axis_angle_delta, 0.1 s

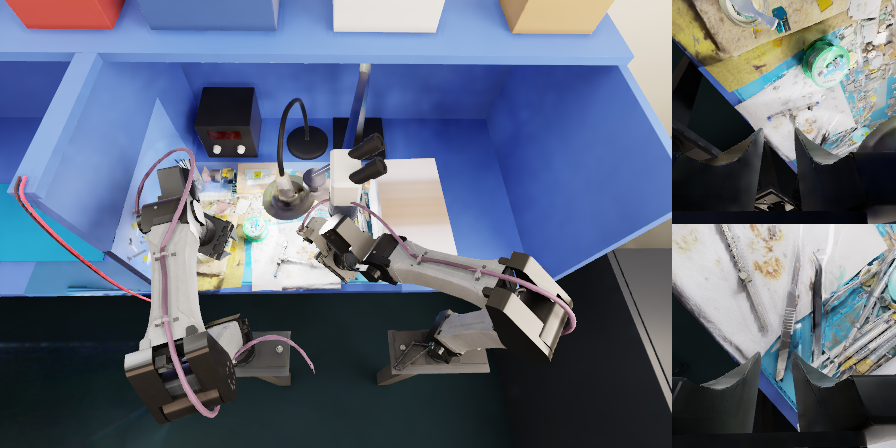R 190 3 43, 36 40 -84, 82 -56 9, 30. L 208 254 130, 30 4 -95, 88 -39 26, 30. Camera -117 33 852, 46 -3 -89, -2 -100 2

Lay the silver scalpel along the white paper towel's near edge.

right position: 0.1 -0.7 -0.4; rotation: 0.28 0.19 -0.94 1.0; gripper: 3.0
left position: 0.4 2.4 6.0; rotation: 0.50 -0.30 -0.81 25.4; gripper: 3.0
